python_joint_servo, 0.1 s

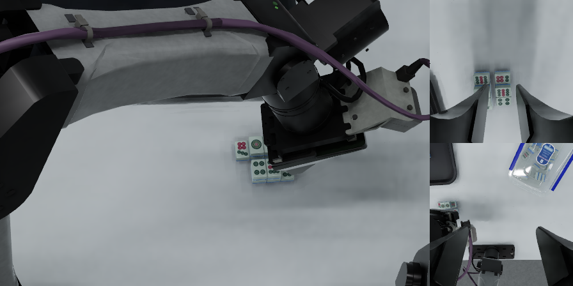R joints -11 85 111 -88 -5 -9, 271 -275 314, 49 0 -87, -1 -100 0, 87. L joints -57 106 74 -38 13 28, 191 -105 56, -1 -40 -91, -100 -4 3, 34. Camera -114 -1 717, 43 -1 -90, 0 -100 1
right.servo_j([-0.200, 1.476, 1.941, -1.533, -0.091, -0.166])
right.gripper.move(0.087)
left.servo_j([-0.992, 1.843, 1.288, -0.663, 0.228, 0.485])
left.gripper.move(0.034)

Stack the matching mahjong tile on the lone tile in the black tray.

left.servo_j([-1.013, 1.828, 1.277, -0.644, 0.188, 0.439])
left.gripper.move(0.035)
